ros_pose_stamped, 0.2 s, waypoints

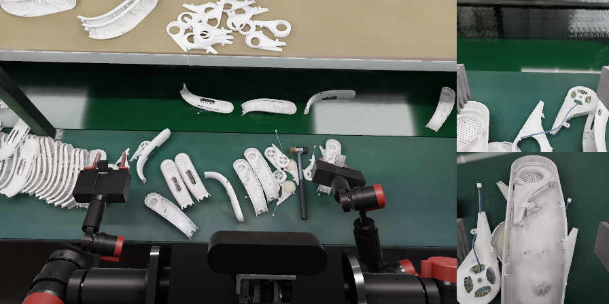R 402 -290 88, 62 -17 -76, -26 -96 0, 70. L 397 407 127, 94 1 -35, 2 -100 2, 70. Camera -23 56 1202, 38 -1 -92, 2 -100 1
right_pose: {position: {x: 0.4018, y: -0.2898, z: 0.0876}, orientation: {x: 0.930, y: -0.125, z: 0.342, w: 0.045}}
right_gripper: {position: 0.0697}
left_pose: {position: {x: 0.3967, y: 0.4071, z: 0.1273}, orientation: {x: 0.822, y: 0.012, z: 0.569, w: 0.002}}
left_gripper: {position: 0.0700}

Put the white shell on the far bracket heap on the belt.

right_pose: {position: {x: 0.3998, y: -0.2909, z: 0.0654}, orientation: {x: 0.931, y: -0.126, z: 0.341, w: 0.047}}
right_gripper: {position: 0.0700}
left_pose: {position: {x: 0.3967, y: 0.4071, z: 0.1272}, orientation: {x: 0.822, y: 0.012, z: 0.569, w: 0.002}}
